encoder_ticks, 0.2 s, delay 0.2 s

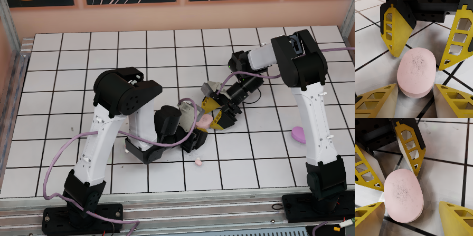R joints 18 131 83 -46 -54 -87, 326 -51 16, -30 76 -58, 95 29 -12, 64. L joints -48 121 30 66 -1 0, 292 -10 12, 62 -66 -42, -73 -68 0, 36. Camera -672 116 1124, 67 -5 -74, -7 -100 0
2258,3538,2994,1529,1428,1062,64,1505,3421,2391,2795,2042,2048,36

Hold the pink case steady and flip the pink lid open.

2263,3543,3015,1538,1434,1074,65,1505,3421,2391,2795,2040,2048,29
